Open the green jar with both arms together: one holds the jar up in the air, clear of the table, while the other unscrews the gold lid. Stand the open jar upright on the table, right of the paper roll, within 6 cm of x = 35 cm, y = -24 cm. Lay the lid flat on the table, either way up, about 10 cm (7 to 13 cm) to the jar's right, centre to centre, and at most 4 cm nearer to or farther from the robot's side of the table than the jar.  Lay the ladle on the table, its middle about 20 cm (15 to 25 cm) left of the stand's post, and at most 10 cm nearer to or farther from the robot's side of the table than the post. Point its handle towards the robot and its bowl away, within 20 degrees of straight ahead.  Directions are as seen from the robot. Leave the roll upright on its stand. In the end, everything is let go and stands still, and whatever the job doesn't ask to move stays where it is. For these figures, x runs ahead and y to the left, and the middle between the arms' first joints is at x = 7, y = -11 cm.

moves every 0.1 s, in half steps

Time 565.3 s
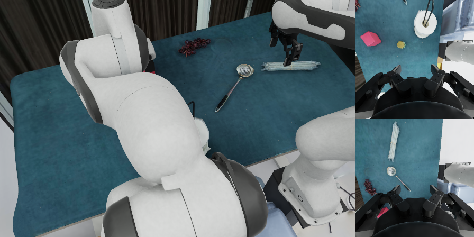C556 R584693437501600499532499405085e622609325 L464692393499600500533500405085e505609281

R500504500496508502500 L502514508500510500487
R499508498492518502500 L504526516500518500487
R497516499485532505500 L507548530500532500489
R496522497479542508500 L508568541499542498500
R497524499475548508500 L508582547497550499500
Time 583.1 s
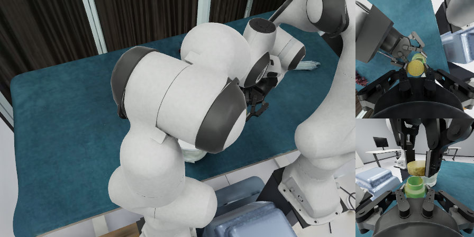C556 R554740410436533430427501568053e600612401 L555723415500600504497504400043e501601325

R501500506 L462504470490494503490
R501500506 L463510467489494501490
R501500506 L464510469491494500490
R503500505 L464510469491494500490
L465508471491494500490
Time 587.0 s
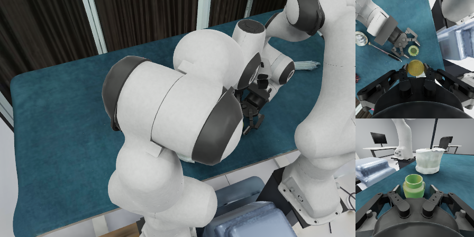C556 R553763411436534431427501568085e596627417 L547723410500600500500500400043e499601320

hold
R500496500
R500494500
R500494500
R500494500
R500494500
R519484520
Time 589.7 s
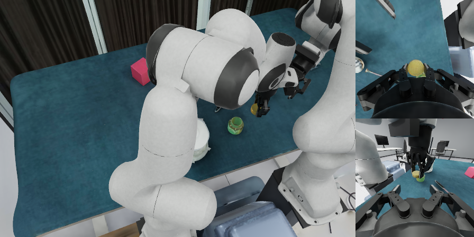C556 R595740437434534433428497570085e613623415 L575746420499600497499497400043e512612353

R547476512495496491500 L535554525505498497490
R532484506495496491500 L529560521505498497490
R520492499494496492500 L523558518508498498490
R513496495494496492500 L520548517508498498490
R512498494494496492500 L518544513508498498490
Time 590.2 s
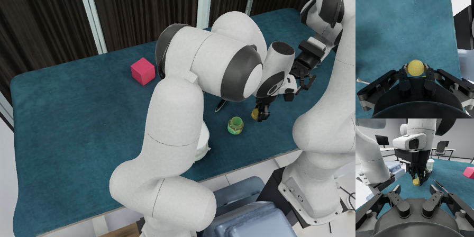C556 R599737439434534433428497570085e614623415 L578756422499600497499497400043e516618360

R512498494494496492500 L515538512508498498490
R509498495496496493500 L514532513508498498490
R505498497 L513526512507498496490
L514522511507498496490
L513518512507498496490
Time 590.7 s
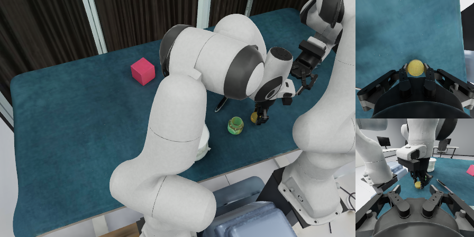C556 R601737439436534431427501568085e614623415 L578762422499600497499497400043e518621364

L513518512508498498490
L513516512508498498490
L513514509508498498490
L513514509507498496490
L513510509507498496490
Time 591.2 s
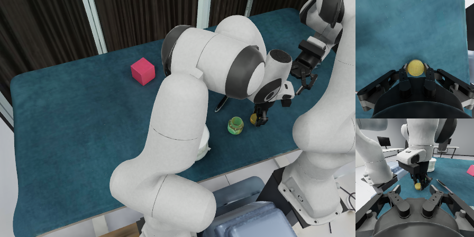C556 R600737439436535431427501568085e614622415 L578764422498600496500496400043e518622365

L513508509507498496490
L513508509507498496523
L513508509507498496523
L513508509507498496523
L513506509507498496517
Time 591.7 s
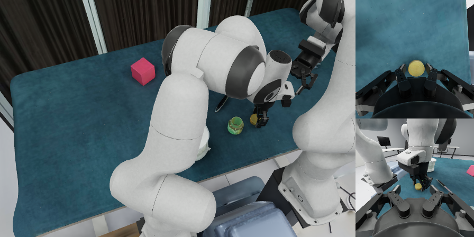C556 R600737439436535431427501568085e614622415 L579765423499600497500497400062e519622365

L511504508508498498508
L507500505
L504496503
L501496502
L498496501
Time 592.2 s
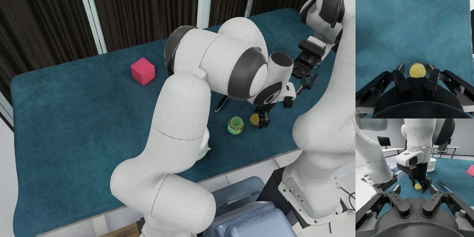C556 R600737439436535431427501568085e614622415 L580766423500600500501500400066e520623365

L496496500
L496496500
L497496499
L497496499
L499496498
L499496498
L499496498
L499496498
L499496498
L498498496
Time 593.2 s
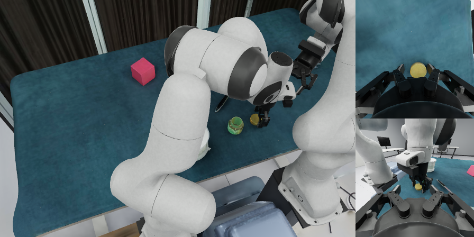C556 R600737438436534431427501568085e614622414 L580765424500600501501501400066e520623365

L498500496
L497500495
L497500495
L497500495
L497500495
L498500496
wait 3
L500470500
L500442500497498499500
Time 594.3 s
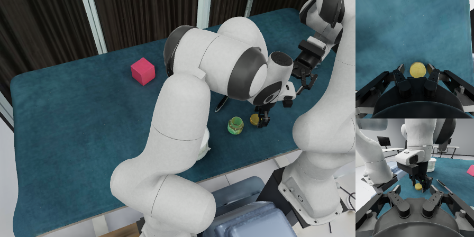C556 R600737438436535431427501568085e614622414 L580764424500600501501501400066e519622364

L492412511497490499480
L482390523497482499480
L471406540497470499483
L466430549496458500493
L463462559496452500500
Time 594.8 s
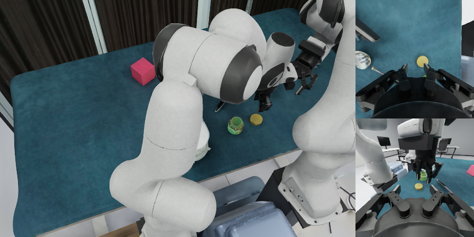C556 R600737438436535431427501568085e614622414 L576748430500600503516503401046e515615358

L464484570493448499500
L466496578493446499500
L467500584492444497500
L473502588492444497500
L476506589494446496500
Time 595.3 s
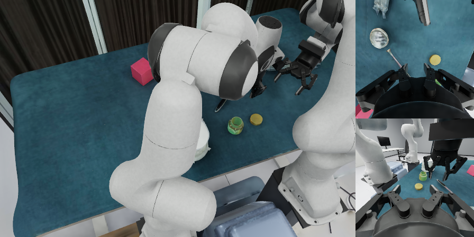C556 R600737438436535431427501568085e614622414 L568744443499600503548503412046e513616360

L479508587494446496500
L482508579494450496500
L490510564492460497500
L492510556492466497500
L496510549492470497500
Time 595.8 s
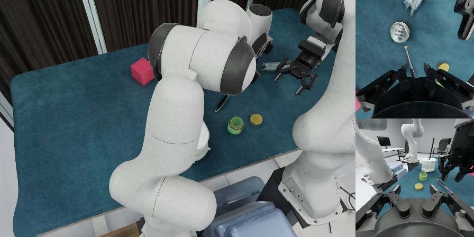C556 R600737438436535431427501568085e614622414 L562743454500600502570502428046e513619364

L497510547495474498500
L497510542495478498500
L499510537495482498500
L501510533494484496500
L502512530494484496500
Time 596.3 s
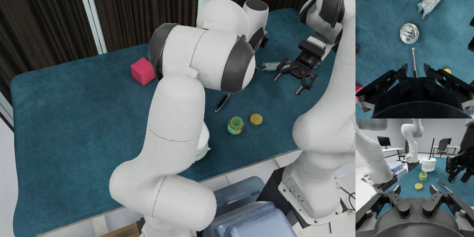C556 R600737438436535431427501568085e614622414 L560742459499600502577502436046e513621366

L502512530494484496500
L499512530495486498500
L502512526495490498500
L506512520495492498500
L508512516495496498500
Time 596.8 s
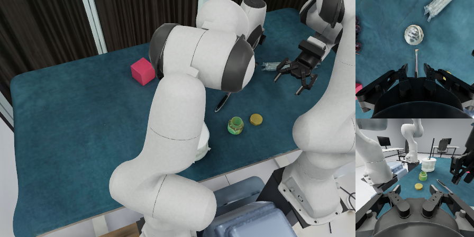C556 R600737438436535431427501568085e614622414 L559742462500600502581502442046e513622367

L509512513494496496500
L508512512494498496500
L508512512495498498500
L506510512
L504508512
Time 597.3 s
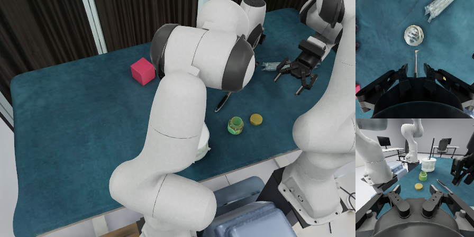C556 R600737438436535431427501568085e614622414 L560743462500600500582500443046e514623368

L502504508
hold
hold
L499496498
L500496496
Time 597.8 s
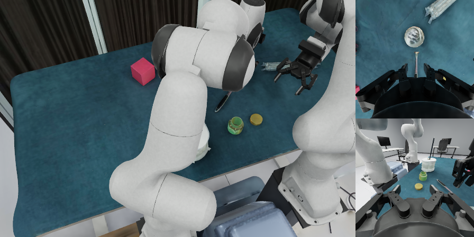C556 R600737438436535431427501568085e614622414 L560744464501600500582499443046e514625370

L500496496
L500496496
L500496496
L498496496
L498496496
L498496496
L501520497
L504542500498502501500
L507562501
L509576504500504500500
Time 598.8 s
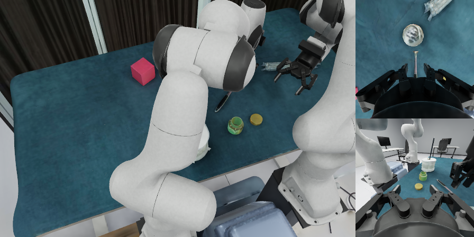C556 R600737438436535431427501568085e614622414 L561747462500600498582499442046e515626371

L510582511
L509578518
L508570521
L509562522506502499500
L510552524506502499500
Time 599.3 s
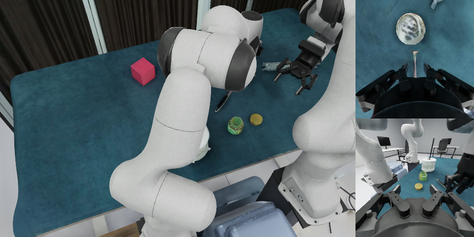C556 R600737438436535431427501568085e614622414 L561759461499600496581498441046e517631374

L510546524506502499500
L510538524506502499500
L507532523508502498500
L507524523508502498500
L506520521508500498500
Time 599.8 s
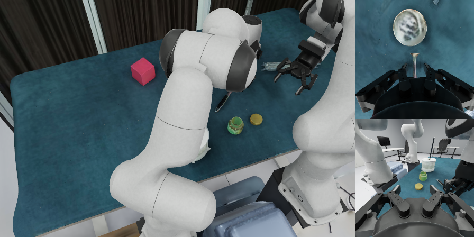C556 R600737438436535431427501568085e614622414 L561762461499600496581498441046e518633376

L506516520506500499500
L506516520506500499500
L507516519506500499460
L507516519506500499460
L506514517506502499460
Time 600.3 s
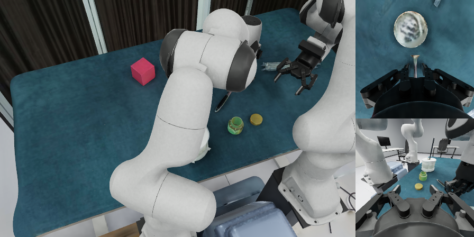C556 R600737438436535431427501568085e614622414 L561763463500600498581499441029e518634377

L504512512504500500466
L502506508503500501475
L504504503500500500485
L503504501500500500493
L502504499500498500493
L502504499500498500493
L502504499
L502504499
L502504499
L502504499
L499482498
L496458497500496500493
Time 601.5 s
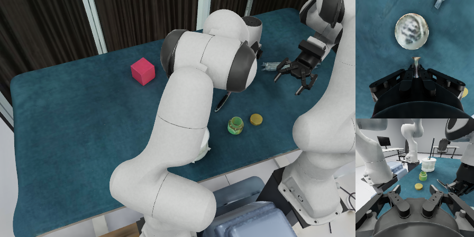C556 R600737438436535431427501568085e614622414 L562764464500600500580500441007e518634377

L488426499500492500493
L479398498500490500493
L470390490497488499493
L462394483496490500493
L467420474494492501493
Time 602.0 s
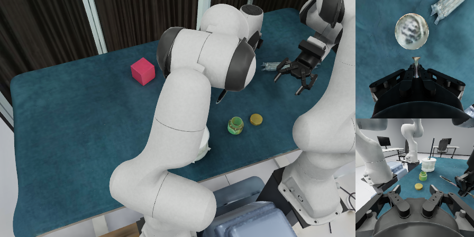C556 R600737438436535431427501568085e614622414 L560752468500600503583501444007e516630374

L473448469491494500493
L481470463491496500493
L485478463491496500493
L486480464493496499493
L487478466493496499493
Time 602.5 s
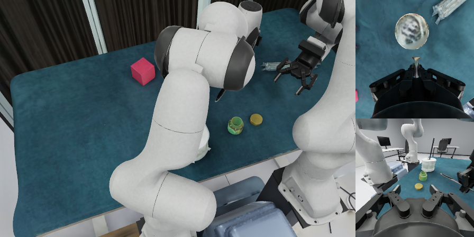C556 R600737438436535431427501568085e614622414 L559750467500600501584501445007e515628373

L488476472495498498493
L490478480
L494484488
L496494493
hold
